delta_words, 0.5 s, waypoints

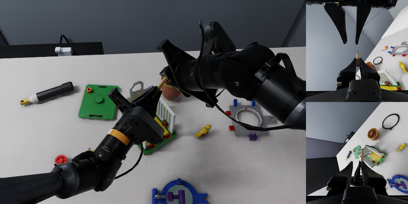R 37 429 379, -45 68 58, 64 70 -32, 24. L 3 491 379, 52 -8 85, 64 69 -33, 7. Camera 719, 0 81 59, 100 0 0

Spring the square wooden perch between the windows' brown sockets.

R left 1 up 2 away 6 tipaway 2 close 1 L left 11 up 17 away 4 tipaway 3 close 7
